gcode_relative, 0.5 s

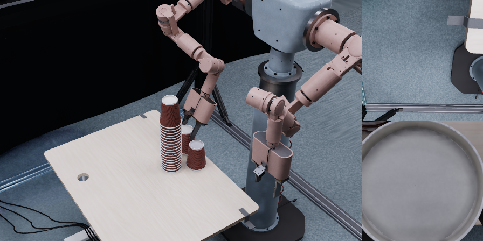R 388 -116 99, 46 0 -89, 1 -100 0, 68. L 424 432 255, 0 2 -100, 4 -100 -2, 82. Camera 1288 1254 1414, -43 -67 -61, -84 54 0

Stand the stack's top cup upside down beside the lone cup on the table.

T1 G91 G1 X11.2 Y1.2 Z-8.6 A0.0 B0.0 C0.0 S65.5
